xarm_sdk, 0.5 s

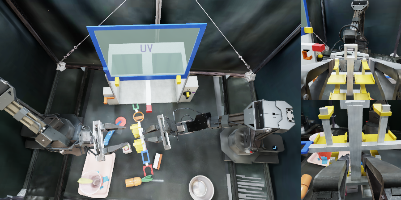R -33 33 204, -26 96 -4, 97 26 1, 16. L -51 101 300, 25 -97 1, -97 -24 1, 54. Camera -192 -4 1000, 39 2 -92, 6 -100 1
right.set_servo_cartesian([-33.0, 33.5, 203.7, 168.2, -87.8, 116.9])
right.set_gripper_position(217)
left.set_servo_cartesian([-51.0, 100.9, 300.2, 50.8, -89.1, 53.4])
left.set_gripper_position(731)

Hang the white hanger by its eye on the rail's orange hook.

right.set_servo_cartesian([-30.6, 37.2, 205.7, 181.5, -88.8, 103.0])
right.set_gripper_position(0)
left.set_servo_cartesian([-51.0, 99.1, 294.7, -85.9, -89.8, 190.3])
left.set_gripper_position(745)
